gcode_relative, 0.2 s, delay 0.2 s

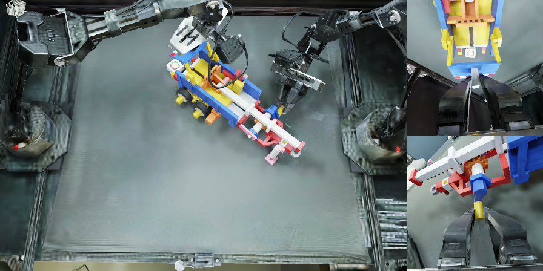R 76 -204 53, -78 42 -47, 61 69 -40, 12. L 178 41 202, 13 18 -98, -76 65 2, 11. Camera -362 5 993, 35 0 -93, 1 -100 0

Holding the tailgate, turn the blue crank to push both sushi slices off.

T1 G91 G1 X2.2 Y2.9 Z-0.5 A0.0 B0.0 C0.0 S5.5
T2 G91 G1 X0.0 Y0.0 Z0.0 A0.0 B0.0 C0.0 S5.0
